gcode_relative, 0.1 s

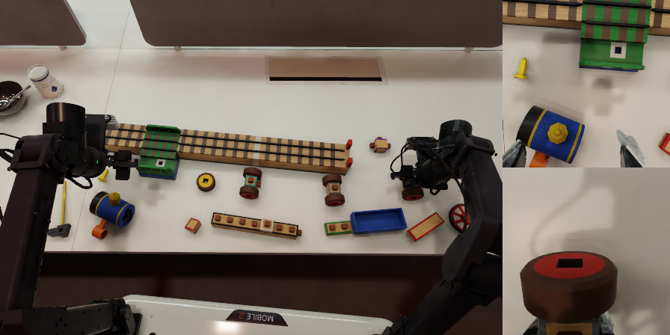R 395 -384 61, 14 3 -99, 7 -100 -2, 31. L 319 347 200, 37 2 -93, 3 -100 -1, 63. Camera 15 5 878, 43 4 -90, 8 -100 0

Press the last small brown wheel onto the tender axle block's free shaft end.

T1 G91 G1 X0.2 Y0.0 Z-1.7 A0.0 B0.0 C0.0 S0.0
T2 G91 G1 X-1.5 Y1.8 Z-0.1 A-0.1 B0.4 C0.4 S63.5
